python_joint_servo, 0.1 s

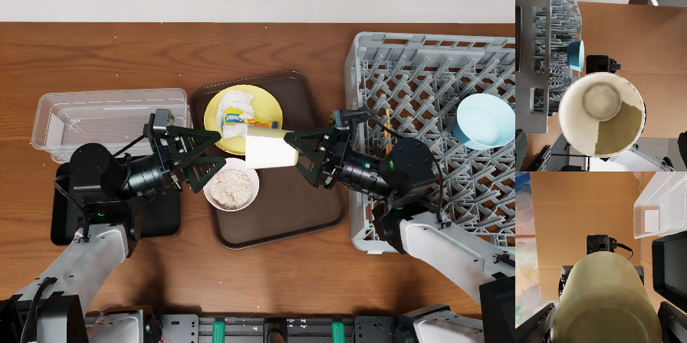R joints 17 86 29 56 -54 91, 306 -17 226, 33 94 -1, -3 0 -100, 62. L joints 3 79 25 52 73 -91, 299 109 231, 37 -93 -1, 3 0 100, 93. Camera 62 37 789, 34 0 -94, 1 -100 0
right.servo_j([0.305, 1.503, 0.507, 0.974, -0.945, 1.587])
right.gripper.move(0.062)
left.servo_j([0.053, 1.385, 0.428, 0.914, 1.266, -1.581])
left.gripper.move(0.093)

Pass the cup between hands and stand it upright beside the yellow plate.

right.servo_j([0.310, 1.505, 0.507, 0.976, -0.955, 1.584])
right.gripper.move(0.021)
left.servo_j([0.053, 1.392, 0.435, 0.914, 1.275, -1.569])
